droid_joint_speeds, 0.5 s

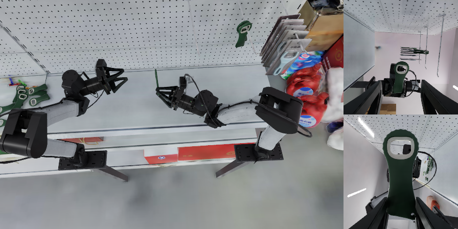R joints 64 99 41 65 -2 85, 208 33 230, 41 90 11, 13 7 -99, 36. L joints -14 80 28 56 58 -97, 291 183 229, 31 -95 3, 6 5 100, 52. Camera -187 -3 928, 39 -1 -92, -4 -100 -1

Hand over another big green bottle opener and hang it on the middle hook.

[0.02, -0.23, -0.18, -0.05, 0.17, -0.29, 1.00, 0.32, -0.06, 0.14, -0.63, 0.03, 0.31, 0.46]
